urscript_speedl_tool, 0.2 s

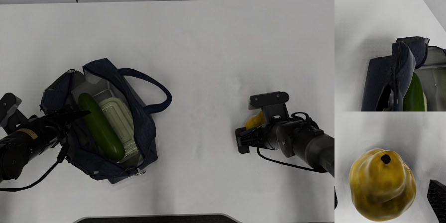R 217 905 306, -7 94 34, 98 0 20, 98. L -213 806 302, 25 76 60, 70 -57 42, 11. Camera 940, 0 93 37, 100 0 0

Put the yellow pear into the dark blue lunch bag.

speedl(in_tool([0.002, 0.000, 0.019, 0.00, 0.00, 0.00]), a=5) # right
rq_move(14) # right
speedl(in_tool([0.000, 0.000, 0.000, 0.00, 0.00, 0.00]), a=5) # left
rq_move(255) # left
